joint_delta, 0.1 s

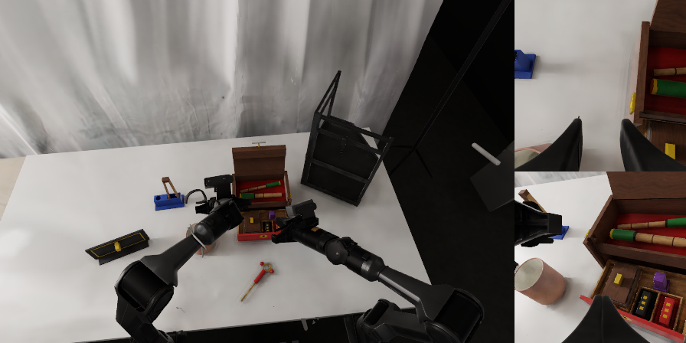R joints 42 68 -37 40 3 -16, 277 -65 209, 64 56 -52, 43 -83 -36, 0. L joints -44 98 -73 39 51 -68, 375 104 177, 60 13 -79, 10 -99 -8, 31. Camera -121 25 1057, 56 -4 -82, -9 -100 -1

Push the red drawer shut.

R561559516584412470500 L543471544534465499502
